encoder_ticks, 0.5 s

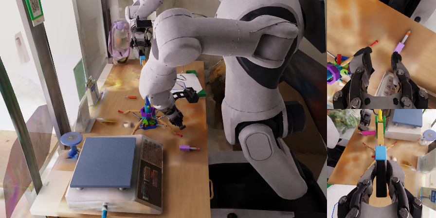R joints 39 -66 -82 -75 -45 -45 -71, 427 -154 288, -20 84 -50, 97 25 3, 20. L joints -22 -64 56 -105 79 -28 22, 241 105 110, -38 -34 -86, -47 87 -14, 37. Camera 245 1013 825, 6 -81 -58, -100 -7 0
2494,1299,1115,1190,1541,1540,1245,20,1800,1325,2682,850,2944,1732,2303,37

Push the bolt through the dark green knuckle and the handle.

2494,1299,1115,1190,1541,1540,1245,3,1792,1227,2708,837,3071,1721,2267,37
